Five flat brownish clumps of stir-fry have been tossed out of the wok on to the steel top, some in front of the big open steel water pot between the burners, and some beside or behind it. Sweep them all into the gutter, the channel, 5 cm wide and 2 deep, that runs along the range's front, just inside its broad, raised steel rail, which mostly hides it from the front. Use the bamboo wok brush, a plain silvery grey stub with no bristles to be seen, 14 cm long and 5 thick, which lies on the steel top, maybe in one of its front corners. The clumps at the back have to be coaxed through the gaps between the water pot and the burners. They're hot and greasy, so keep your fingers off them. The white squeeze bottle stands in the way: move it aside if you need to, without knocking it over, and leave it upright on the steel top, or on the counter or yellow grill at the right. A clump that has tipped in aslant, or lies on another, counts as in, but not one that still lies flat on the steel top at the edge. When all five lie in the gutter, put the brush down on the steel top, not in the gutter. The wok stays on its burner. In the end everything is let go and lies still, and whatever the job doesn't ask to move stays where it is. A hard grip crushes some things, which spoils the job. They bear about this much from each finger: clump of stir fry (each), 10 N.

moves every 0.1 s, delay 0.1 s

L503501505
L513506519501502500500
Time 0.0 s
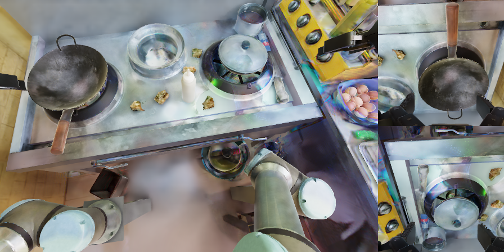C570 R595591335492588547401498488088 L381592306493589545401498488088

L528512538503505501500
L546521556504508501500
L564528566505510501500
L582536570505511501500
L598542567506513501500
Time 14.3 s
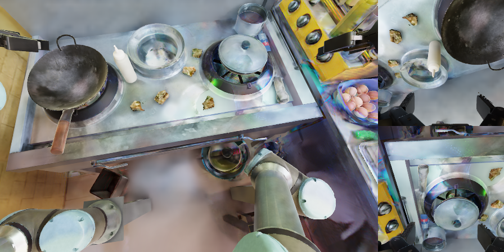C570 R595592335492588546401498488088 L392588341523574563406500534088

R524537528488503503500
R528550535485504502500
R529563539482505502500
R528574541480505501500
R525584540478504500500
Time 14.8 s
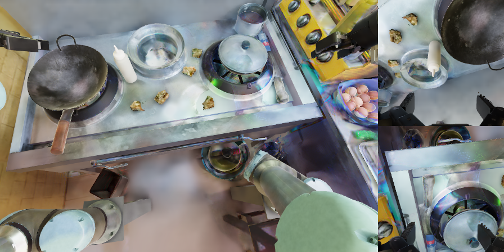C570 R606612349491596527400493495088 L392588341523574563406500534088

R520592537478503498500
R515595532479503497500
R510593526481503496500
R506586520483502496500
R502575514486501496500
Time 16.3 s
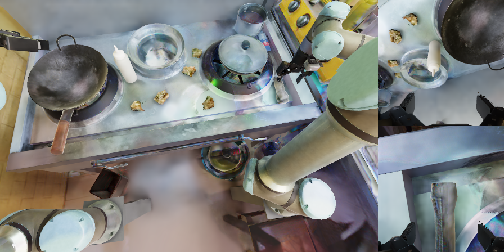C570 R614673367499599483400500503080 L392588341523574563406500534088

R498514500
R498514499500498500489
R499515499500499500490
R499518499499499500490
R499516498
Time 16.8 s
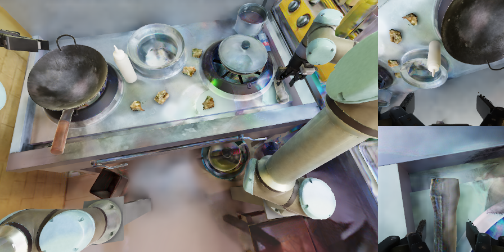C570 R614679367500599483400500501060 L392588341523574563406500534088

R499514497
R499513497
R499513497
R499513497
R500513497
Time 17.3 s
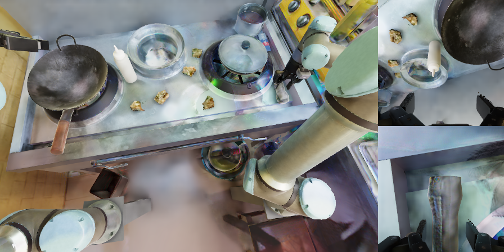C570 R614685367500598483400500500059 L392588341523574563406500534088

R500513497
R500509497500499500460
R500505498500500500460
R500501499500500500460
R500501499500500500460
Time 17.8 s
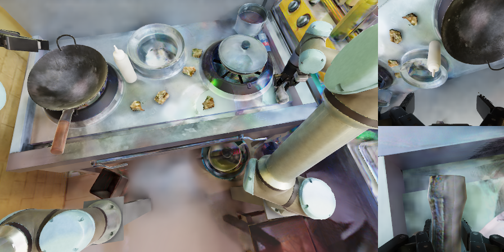C570 R614689366500599483400500500044 L392588341523574563406500534088

R500501499500500500460
R500501499500500500460
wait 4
R500494499
R500488499
R500483499
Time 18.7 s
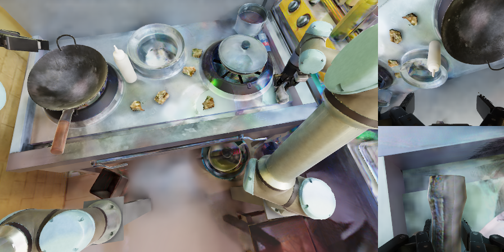C570 R614688366500598483400500500044 L392588341523574563406500534088

R501486500
R500486498
R500485497
R500482495
R500483495
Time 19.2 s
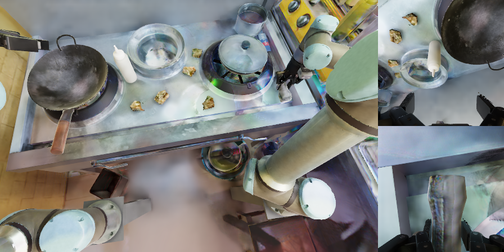C570 R613682365500598483400500500044 L392588341523574563406500534088

R500483495
R500485495
R500485494
R500485494
R500484493
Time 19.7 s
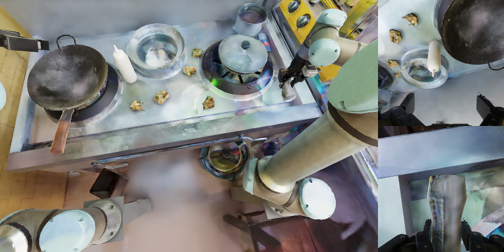C570 R613675362500599483400500500044 L392588341523574563406500534088

R500489494
R500494496
R500499498
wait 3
R491496498
R468489496500502499490
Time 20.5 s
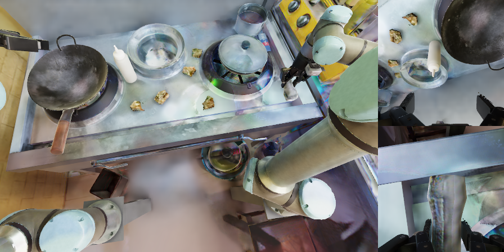C570 R613671361500599483400500500044 L392588341523574563406500534088

R436479491501504499490
R409471482502506499490
R395466471502506500490
R395466461502506500490
R406470456501506501490
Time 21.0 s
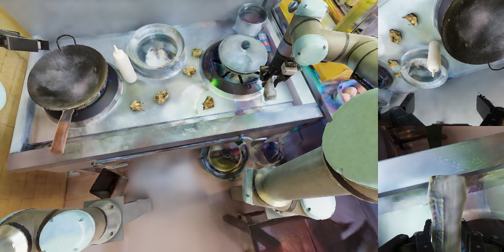C570 R581661353500599485400501507044 L392588341523574563406500534088

R426476458501505501490
R452484470501504501490
R478493485
R494499496
hold
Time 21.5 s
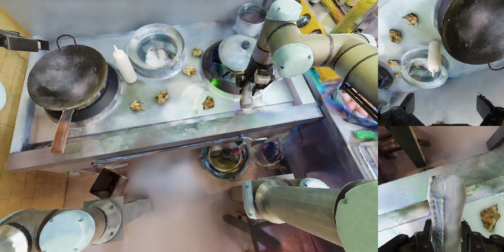C570 R556652340498599486401500513044 L392588341523574563406500534088

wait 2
R492502505
R473507517499501500490
R444516533499503500490
R415527542499506500490
R393539541499507501490
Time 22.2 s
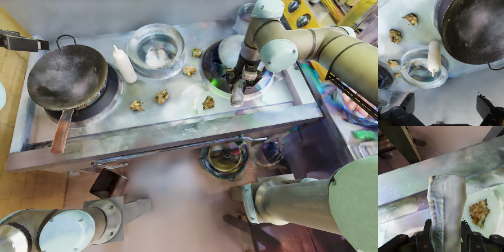C570 R543656347498599485401500516044 L392588341523574563406500534088

R382548531498507501490
R384553518498506500490
R401549506498505500490
R433534499499503500490
R469516499
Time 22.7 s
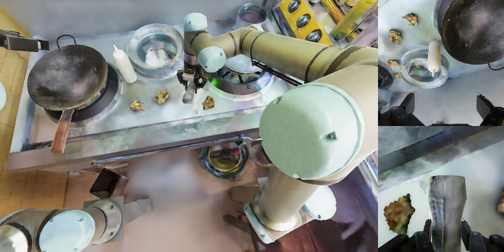C570 R496676357496599483403500525044 L392588341523574563406500534088

R492504500
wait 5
R500504500
R500508500
R500510499
R500510498
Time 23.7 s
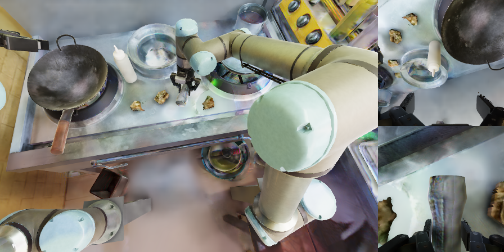C570 R491680357495599484403500526044 L392588341523574563406500534088

R500509498
R500507499
R500506498
R500506498
R500506498
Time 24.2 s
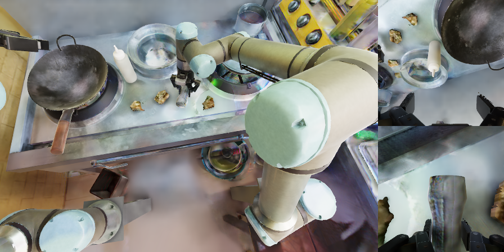C570 R491683357495599483403500526044 L392588341523574563406500534088

R500506499
R500505499
R500506498
R500505498
R500505498
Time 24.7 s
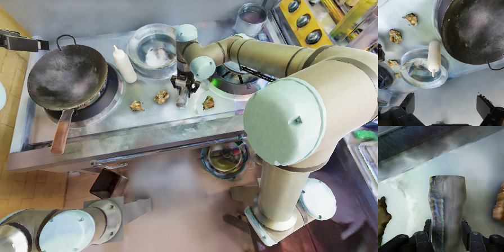C570 R491685357495599484403500526044 L392588341523574563406500534088

R500504498
R500504498
R500504498
R500503498
R500503498
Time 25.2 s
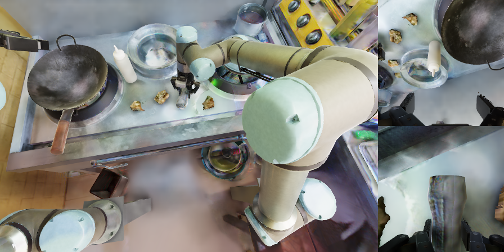C570 R491687357495599484403500526044 L392588341523574563406500534088

R500503498
R500504498
R500504498
R500504498
R500504499
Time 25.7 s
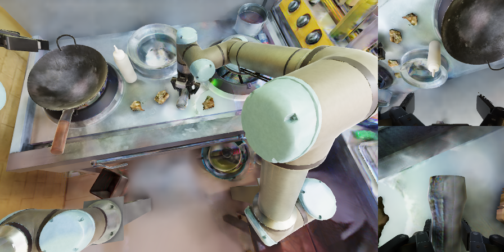C570 R491688357495599483403500526044 L392588341523574563406500534088

R500503498
R500502498500500500517
R500502498500500500517
R500502498500500500517
R500501498499500499515
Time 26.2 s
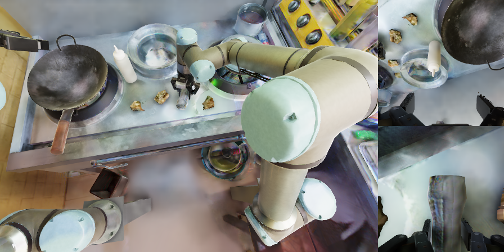C570 R491688357495599484403499526054 L392588341523574563406500534088

hold
hold
hold
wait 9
R501500502496500501500
R501500504492500503500
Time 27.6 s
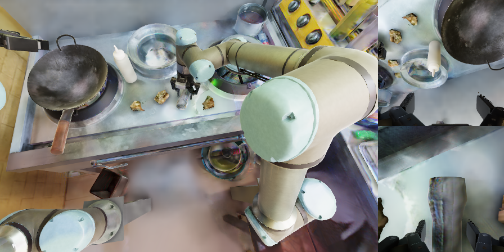C570 R491689356496598482403501526062 L392588341523574563406500534088

R501501508486500505500
R502501509482500505500
R502501511479500505500
R502500511478501506500
R502501511479501506500
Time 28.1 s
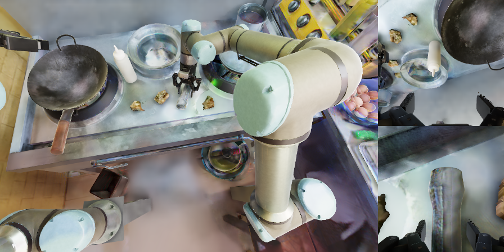C570 R491689360490591459403501525062 L392588341523574563406500534088

R503501511479501506500
R503501511479500506500
R503500511479500506500
R502501509482500505500
R501501507486500504500
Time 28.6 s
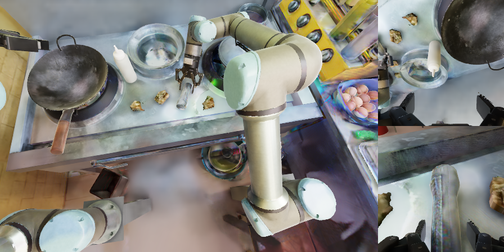C570 R492689364482571432403500526062 L391588341523574563406500534088

R501501504493500502460
R501500503497500501460
R501501501500501500460
R500500501500501500460
R500501500500501500460
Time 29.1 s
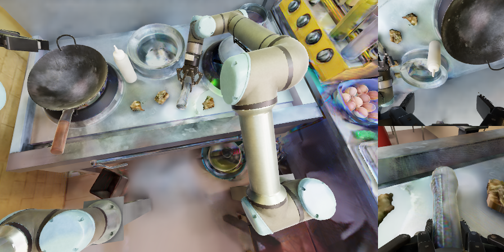C570 R493689365480564426403500526041 L391588341523574563406500534088

R500500501500500500460
R500500501500500500460
R500500501
R501501500
hold
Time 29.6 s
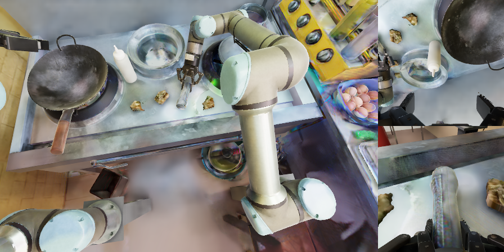C570 R493689366480564426403500526041 L391588341523574563406500534088

hold
R500494500501500500490
R500488500502500499490
R500483501503500499490
R499486501503500499490
R498486502507501498490
R497485502511501496490
R497482503513501495490
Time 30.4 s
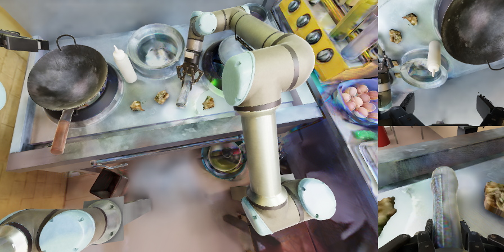C570 R493684366481569430404501527041 L391588341523574563406500534088

R497483503513501495490
R497483503513502495490
R497483502513502495490
R496483501513502495490
R496483500514501494490
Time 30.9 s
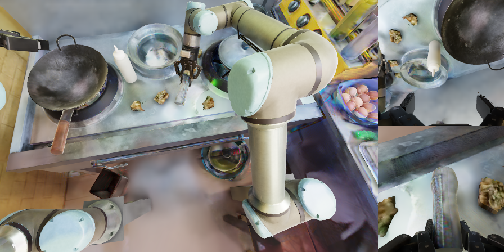C570 R492677368486583446405503530041 L391588341523574563406500534088

R496482500513501495490
R496482500513501495490
R495483499514502495490
R495484498514502494490
R495484498514502495490
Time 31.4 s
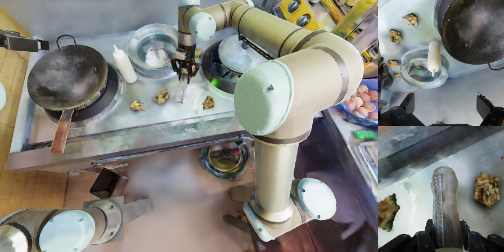C570 R490671368492593464406505533041 L391588341523574563406500534088

R495483498513502495490
R494484497513501495490
R494484497513501494490
R494485496514501494490
R494485496513502495490
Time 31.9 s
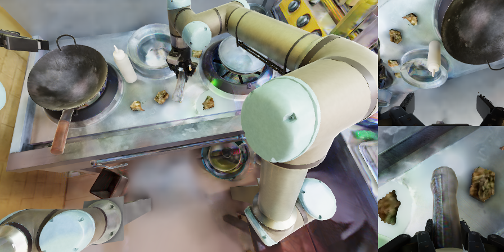C570 R488665367500599484407506536041 L391588341523574563406500534088

R494485495514502495490
R493485495514502495490
R493486494513501495490
R493487494513501495490
R493487493514502495490
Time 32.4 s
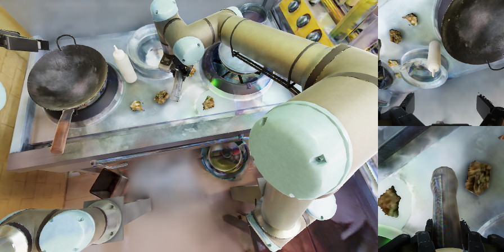C570 R485659365509600504409506540041 L391588341523574563406500534088

R493488494513502496490
R494490495511501496490
R495491495509501496490
R496493496507501497490
R498495498503500499490
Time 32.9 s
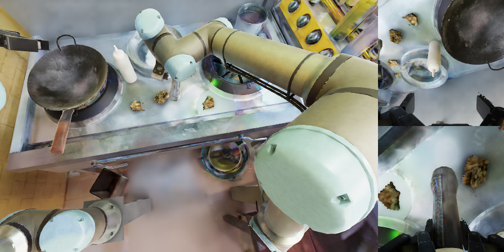C570 R483656362516596521410506543041 L391588341523574563406500534088

R499497500
R499497499
R500497499
R499497500
R499498500
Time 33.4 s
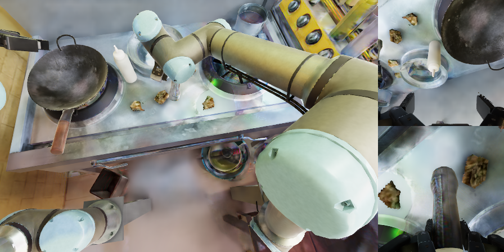C570 R483655362517596522410505543041 L391588341523574563406500534088

hold
hold
R495501504503501499490
R482504514509502494490
R464506526519503489490
R447507530526503486490
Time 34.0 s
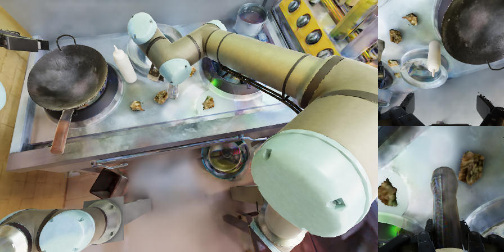C570 R479655365520594529411506545041 L391588341523574563406500534088

R439505525530503488490
R441503516528503491490
R457502507520502495490
R479502502510501498490
R495502500
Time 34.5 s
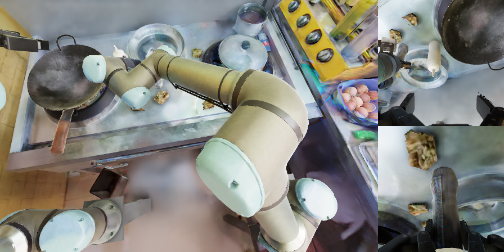C570 R456656373535572560413500550041 L391588341523574563406500534088

hold
R501502500
R501502500
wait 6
R504502504
R508504508
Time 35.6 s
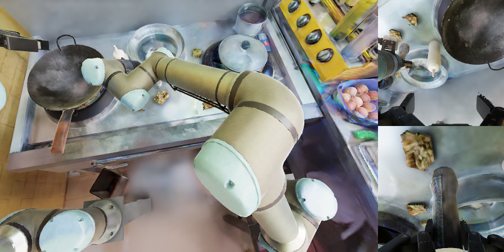C570 R456657373535571561413500550041 L391588341523574563406500534088

R509505508
R507508506
R505512504
R503511503
R502511498
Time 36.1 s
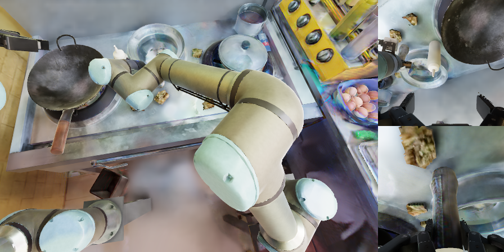C570 R459660376535571561413500550041 L391588341523574563406500534088

R501511494
R502509488
R501504485
R501500487
R501496488
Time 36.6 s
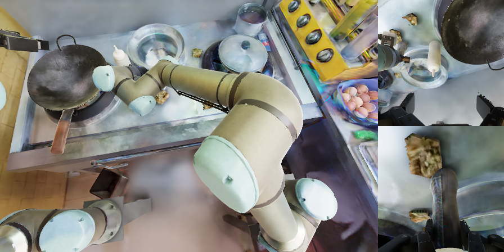C570 R460664372535571560413500550041 L391588341523574563406500534088

R502497487
R502496487
R501496487
R501496486
R501497487
